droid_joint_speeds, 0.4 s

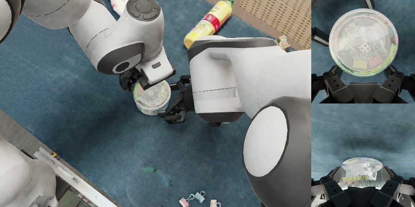R joints -7 33 36 -132 66 152 -8, 403 94 29, -16 68 -71, -97 -24 -1, 80. L joints 0 11 -9 -152 12 162 49, 410 175 43, 0 4 -100, -91 41 1, 80. Camera 55 -116 902, 34 24 -91, 58 -82 0

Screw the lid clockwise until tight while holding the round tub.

[0.01, 0.00, -0.01, 0.01, -0.01, -0.01, 0.01, 0.06, 0.06, 0.05, -0.07, 0.07, 0.10, -0.03, 0.51, 0.06]
